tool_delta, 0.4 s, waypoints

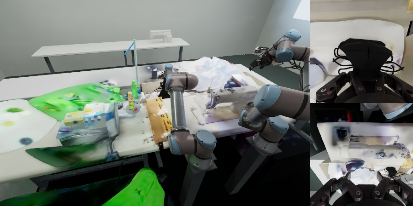R 750 477 1037, -10 88 46, -97 0 -23, 87. L 124 897 1443, -5 97 25, -98 0 -20, 61. Camera 1048, 0 61 79, 100 0 0

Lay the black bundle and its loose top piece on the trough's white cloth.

L505499560500500500460
